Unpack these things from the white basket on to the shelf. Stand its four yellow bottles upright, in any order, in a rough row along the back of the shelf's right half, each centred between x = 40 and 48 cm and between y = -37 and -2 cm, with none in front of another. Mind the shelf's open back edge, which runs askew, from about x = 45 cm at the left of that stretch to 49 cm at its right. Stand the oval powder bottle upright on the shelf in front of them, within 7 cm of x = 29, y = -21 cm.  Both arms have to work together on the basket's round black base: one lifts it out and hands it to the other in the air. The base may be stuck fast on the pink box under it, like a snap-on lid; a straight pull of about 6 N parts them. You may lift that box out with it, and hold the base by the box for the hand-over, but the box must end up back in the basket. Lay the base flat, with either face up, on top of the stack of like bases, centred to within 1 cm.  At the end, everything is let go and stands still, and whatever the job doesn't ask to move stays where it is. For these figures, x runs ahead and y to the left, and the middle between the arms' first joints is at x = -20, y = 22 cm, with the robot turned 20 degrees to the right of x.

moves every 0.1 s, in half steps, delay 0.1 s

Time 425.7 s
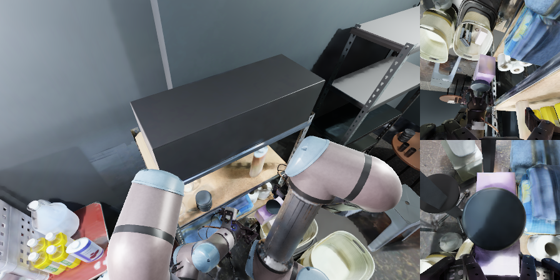C548 R582765371478597488448499585055 L536724340557555562426500568087

R336386435498456499490
R346396422498458499490
R384420431498468499490
R419446448498476499490
R449466467500486500490
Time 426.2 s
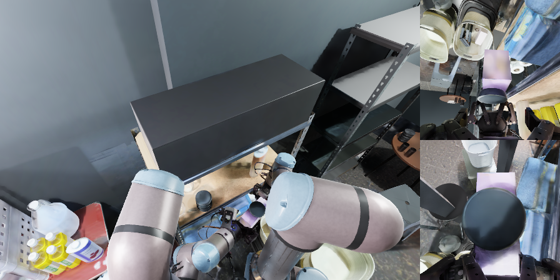C548 R557747362482597482430500571055 L536724340557555562426500568087

R474482481500492500490
R486492491
R495496496
hold
hold
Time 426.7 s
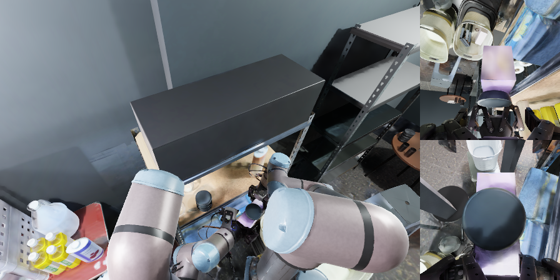C548 R552744359483597481426500568055 L536724340557555562426500568087

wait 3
L506506510
L514510518
L521516526
L524520529
L526522530
L524520529
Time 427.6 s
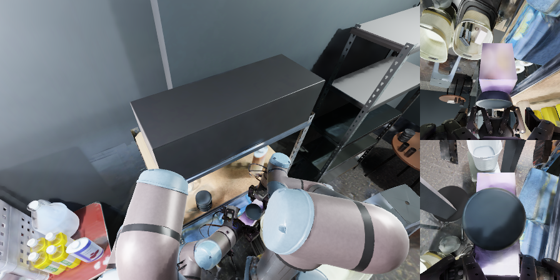C548 R552744358483597481426500568055 L538726343557555562426500568087

L523520526
L521520526
L518518522
L517518519
L516516518
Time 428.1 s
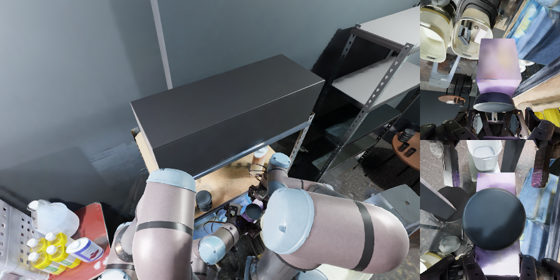C548 R552744358483597481426500568055 L541729346557555562426500568087

L515514516
L513514515
L512512512
L510512511
L510510511
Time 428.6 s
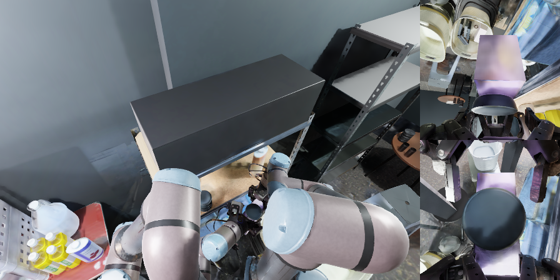C548 R552744358483597481426500568055 L543731349557555562426500568087

L509510509
L509508509
L507508508
L505508507
L505508507
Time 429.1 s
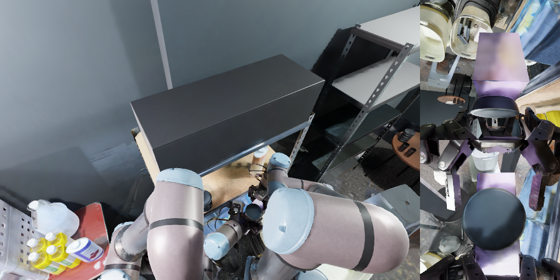C548 R552744358483597481426500568055 L545732350557555562426500568087

L505506507
L506506505
L505504504
L505506504
L505506504
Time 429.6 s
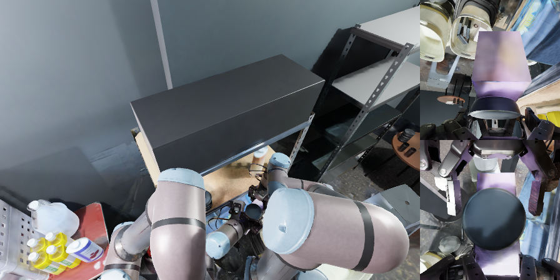C548 R552744358483597481426500568055 L545733351557555562426500568087

L505506504
L505506504
L505506504
L504506506
L505504504500500500460
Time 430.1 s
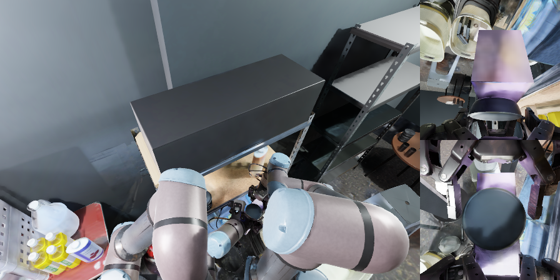C548 R552744358483597481426500568055 L546733352557555562426500568087

L503504504500500500460
L503504504500500500460
L502502501
L501502503500500500460
L499502502500500500460
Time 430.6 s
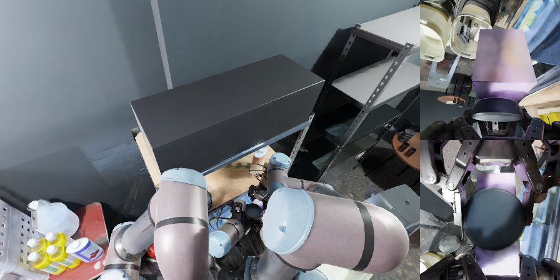C548 R552744359483597481426500568055 L547733352557554562427500568072

L499502502500500500460
L499502502500500500460
hold
hold
hold
